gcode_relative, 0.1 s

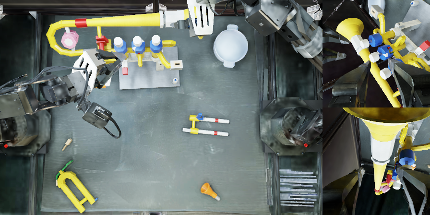R 277 -43 315, 16 41 -90, -97 -11 -22, 53. L 155 85 310, 44 -69 -57, -31 47 -82, 29. Camera 1 -5 857, 8 -2 -100, 0 -100 2

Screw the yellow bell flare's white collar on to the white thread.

T1 G91 G1 X-0.5 Y0.4 Z-0.2 A0.0 B0.0 C0.0 S53.4
T2 G91 G1 X0.0 Y0.0 Z0.0 A0.0 B0.0 C0.0 S28.9
